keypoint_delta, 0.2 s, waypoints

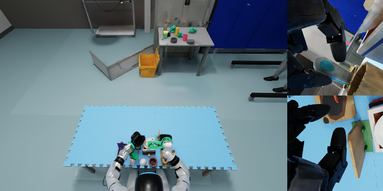R 98 1007 355, -10 96 -28, -19 26 95, 28, tips -3 65 134, -3 100 132, -43 38 56. L -82 1059 456, -21 56 80, -97 -1 -25, 25, tips 10 -71 132, 9 -100 133, -38 -38 66. Camera 1182, -2 77 64, 100 3 0

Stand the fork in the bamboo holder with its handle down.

R500499498502500498500502510t500501500i500499500 L498500502522500506472499494i500500500
